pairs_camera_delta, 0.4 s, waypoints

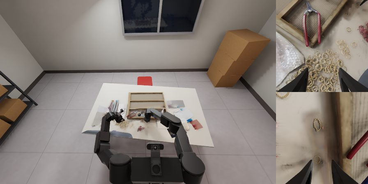R 103 323 1315, 0 67 74, 20 -73 66, 30. L -168 290 1261, 58 34 74, 54 53 -66, 49. Camera 1216, -3 -68 -74

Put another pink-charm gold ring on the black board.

R: position x=+3 y=+16 z=+8 rotation rx=-0.8 ry=+0.0 rz=-0.3 grip=+1 | L: position x=+0 y=+0 z=+0 rotation rx=+0.0 ry=+0.0 rz=+0.1 grip=+1
